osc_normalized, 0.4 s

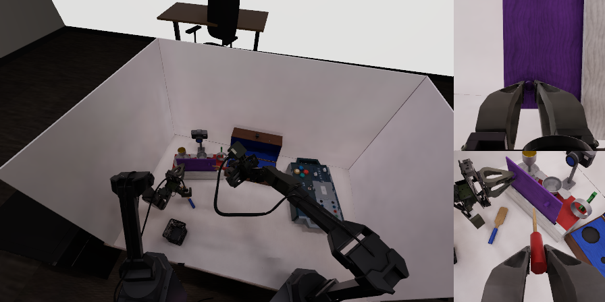R 382 36 313, 44 59 -68, 80 -60 0, 13. L 483 272 154, 96 -27 1, 1 0 -100, 12. Camera -66 26 987, 63 3 -78, 9 -100 3

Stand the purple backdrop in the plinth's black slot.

[0.000, 0.000, 0.000, 0.000, 0.000, 0.000, 1.00, -0.006, -0.004, -0.038, 0.000, 0.000, 0.000, 1.00]
